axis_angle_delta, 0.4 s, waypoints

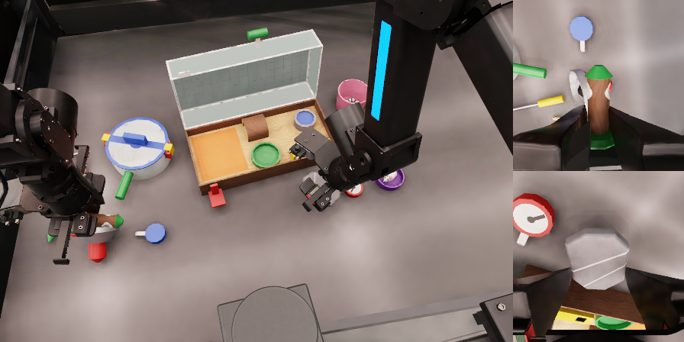R 328 -165 42, 30 18 -94, -50 87 1, 56. L 304 235 162, 3 8 -100, -98 22 -1, 20. Camera 32 38 713, 47 -11 -88, -24 -97 0

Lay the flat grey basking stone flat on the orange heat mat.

right position: 0.2 0.1 0.9; rotation: 0.51 -0.55 0.66 0.5; gripper: 1.5
left position: 0.0 0.0 0.0; gripper: 0.0
